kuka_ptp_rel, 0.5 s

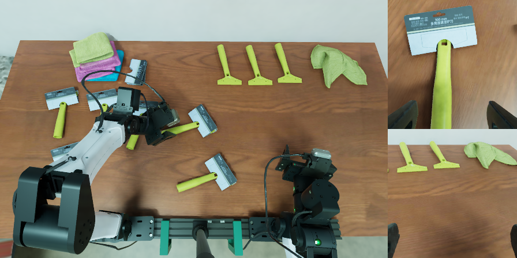R joints -3 2 7 -25 12 -1, 220 -299 162, 91 -26 -33, -25 -96 9, 95. L joints -9 93 50 -25 38 56, 317 107 101, 22 -64 -73, -94 -33 1, 57. Camera 64 34 794, 34 -1 -94, 0 -100 1

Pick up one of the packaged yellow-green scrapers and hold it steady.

L: PTP_REL {A1 1.96, A2 12.66, A3 -2.95, A4 14.43, A5 0.69, A6 1.58}
L: GRIP(51.5)
